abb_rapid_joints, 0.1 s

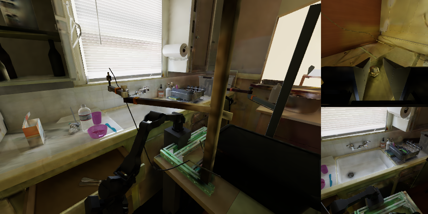R joints 105 160 105 2 22 -78, -93 594 35, 22 65 -73, -1 75 66, 30. Camera -508 616 643, 70 -62 -35, -66 -75 1
MoveAbsJ [105.2,159.8,105.4,2.2,22.2,-78.2], vmax, fine, tool0;
g_MoveTo 30.4;

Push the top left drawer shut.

MoveAbsJ [105.3,159.8,105.1,1.8,22.9,-77.3], vmax, fine, tool0;
g_MoveTo 30.1;
